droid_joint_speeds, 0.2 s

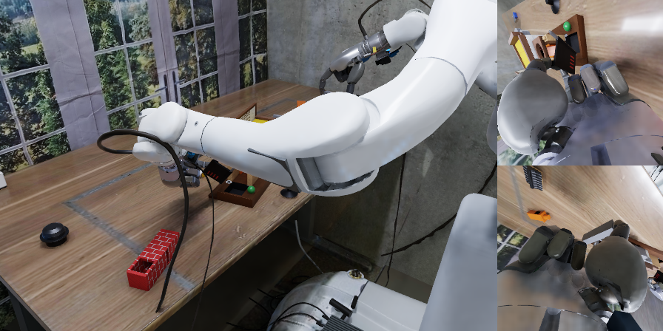R joints -82 -29 14 -152 -59 -8 65, 392 -243 168, 2 0 -100, -96 28 -2, 74, tips -79 -119 230, -81 -209 230, -38 -144 129, -10 -143 128, 2 -156 117. L joints 40 62 23 -90 -28 19 -48, 488 241 117, -41 -83 -39, 60 8 -80, 20, tips -61 149 220, -61 179 222, -30 148 125, -9 148 127, 6 160 114. Camera -58 863 550, 51 -71 -48, -81 -58 0

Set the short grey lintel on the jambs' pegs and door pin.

[0.31, -0.48, -0.39, 0.05, 0.23, -0.20, -0.02, 0.38, 0.000, 0.000, 0.000, 0.000, 0.000, 0.000, 0.000, 0.000, 0.000, 0.000, 0.000, 0.000, 0.000, 0.000, 0.000, -0.01, -0.08, -0.04, -0.04, -0.21, 0.46, 0.14, 0.94, 0.000, 0.000, 0.000, 0.000, 0.000, 0.000, 0.000, 0.000, 0.000, 0.000, 0.000, 0.000, 0.000, 0.000, 0.000]
